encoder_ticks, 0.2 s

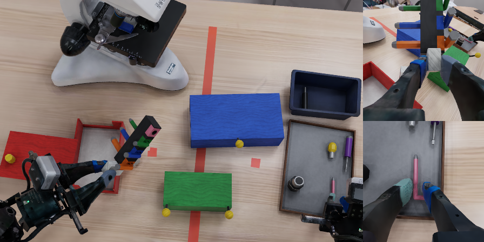R joints -23 40 -14 81 44 -8 -6, 224 -277 27, 67 -3 -74, -5 -100 0, 15. L joints 13 -54 33 72 -25 -38 -51, 214 157 144, 58 -81 -9, -77 -59 24, 14. Camera 37 13 890, 35 3 -94, 9 -100 0
1783,2499,1889,2969,2546,1955,1985,15,2197,1438,2427,2871,1769,1611,1465,14

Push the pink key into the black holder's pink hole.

1801,2490,1880,2949,2540,1961,1990,16,2197,1438,2427,2871,1769,1611,1465,0
